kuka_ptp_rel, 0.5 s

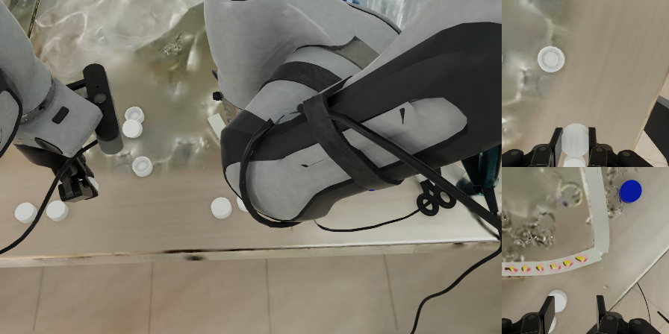R joints 65 9 -10 -137 4 146 103, 290 26 87, 0 0 -100, -78 -63 0, 45. L joints -14 -11 0 -167 3 155 56, 319 304 60, -3 2 -100, -96 -29 2, 29. Camera -17 8 700, 47 7 -88, -3 -99 -10

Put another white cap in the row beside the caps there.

R: GRIP(45.6)
L: PTP_REL {A1 -0.20, A2 5.04, A3 1.66, A4 -1.13, A5 -0.32, A6 6.27, A7 2.15}
L: GRIP(0.6)
